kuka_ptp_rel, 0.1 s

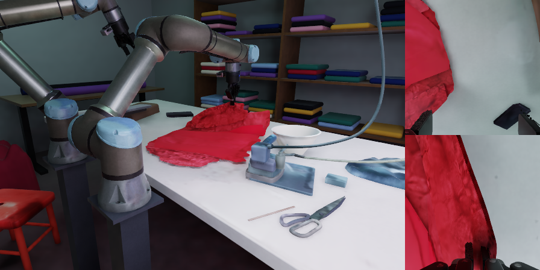R joints 97 -47 56 -107 -88 84, 790 6 169, 14 5 -99, 96 22 15, 9. L joints 73 -126 113 -104 -81 -16, 378 300 414, 47 3 -88, -4 100 1, 88. Camera -328 -879 411, 68 68 -29, 71 -71 0

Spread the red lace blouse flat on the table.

R: PTP_REL {A1 0.03, A2 0.57, A3 -0.37, A4 -0.22, A5 0.05, A6 0.04}
R: GRIP(0.3)
